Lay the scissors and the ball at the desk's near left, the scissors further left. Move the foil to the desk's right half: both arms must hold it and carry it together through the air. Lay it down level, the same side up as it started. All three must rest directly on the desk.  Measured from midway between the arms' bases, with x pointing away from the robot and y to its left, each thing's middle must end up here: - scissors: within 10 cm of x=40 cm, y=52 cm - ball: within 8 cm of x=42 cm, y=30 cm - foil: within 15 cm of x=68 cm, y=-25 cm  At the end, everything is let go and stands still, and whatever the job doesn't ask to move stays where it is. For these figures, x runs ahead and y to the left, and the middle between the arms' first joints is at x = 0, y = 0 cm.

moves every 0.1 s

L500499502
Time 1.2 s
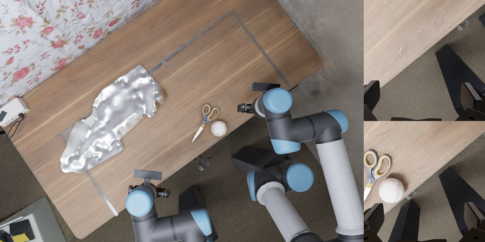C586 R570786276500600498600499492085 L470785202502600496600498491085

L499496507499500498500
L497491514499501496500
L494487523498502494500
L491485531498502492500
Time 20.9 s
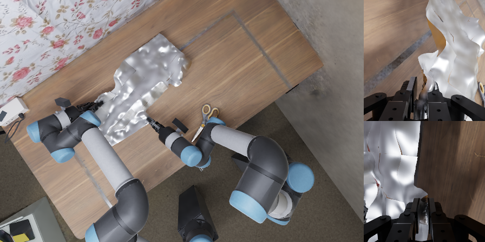C586 R464828272437558552544582463009 L411822290569555547569430481009

R511499512 L513496509
R512499513501499500491 L514496510500499500491
R513499513 L514495510
R513499513501498500491 L514495509500498500491
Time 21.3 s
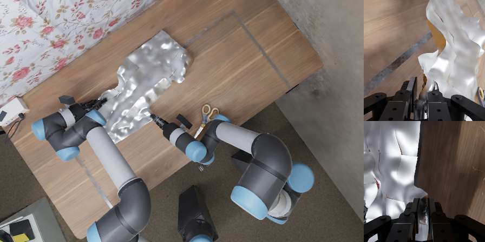C586 R468828275437558552545582464009 L414822293568555548569430482009

R513499513 L514496509
R512499513500498500491 L514496509501498500491
R511499512 L513496508
R511499512 L513495508
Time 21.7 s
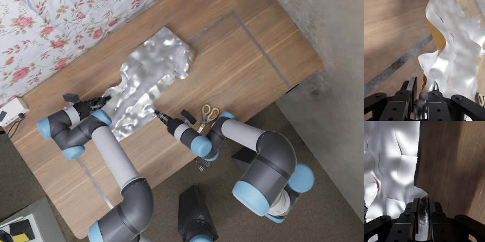C586 R472828279436558550546582465009 L419822296567555550569430483009

R512500512500499501491 L513495508500499501491
R513500513 L514496509
R513499513500498500491 L514496509
R512499513 L514496509500499500491
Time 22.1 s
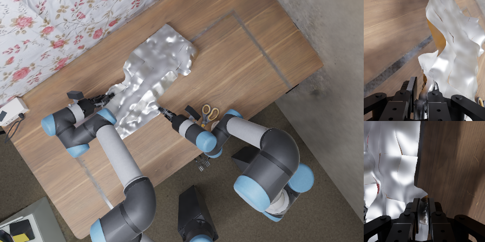C586 R476828283435558549546582465009 L422822299566555550570431484009

R513499513 L514496509
R513500513500499501491 L514496509500498500491
R512499512 L513496509
R511499512501498501491 L513496508
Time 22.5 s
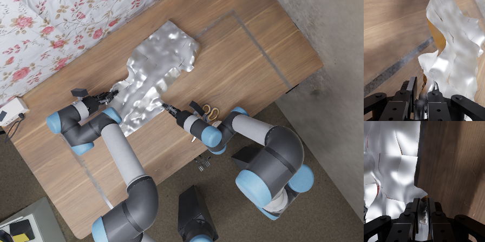C586 R481828287434558548546582466009 L427821302566555551570430485009

R511499512 L513496508501499500491
R513499513501498500491 L514497508
R513499513 L514496509500498500491
R513499513 L514496509
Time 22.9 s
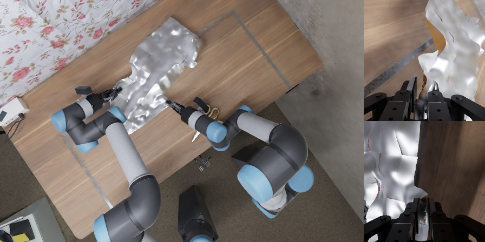C586 R485828291433557547547582467009 L431822305565555552570430486009

R512500513500499500491 L514496509
R513500513 L514497509501499500491
R512500512500498500491 L513497508
R512500511 L513497508500498500491
